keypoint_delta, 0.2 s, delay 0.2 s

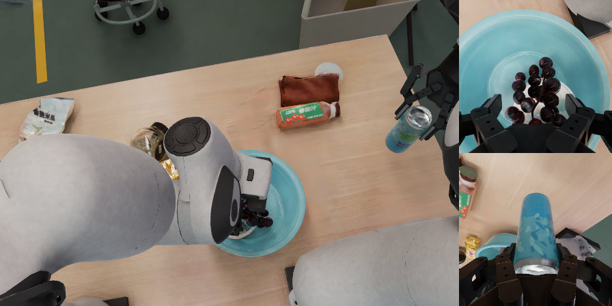R 345 777 361, -43 81 -40, 68 0 -73, 49. L 30 904 235, 27 96 -6, -19 0 -98, 82. Camera 992, 0 93 36, 100 0 0

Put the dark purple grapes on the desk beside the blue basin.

R500500500527500471473500529 L501499499512500558490499444
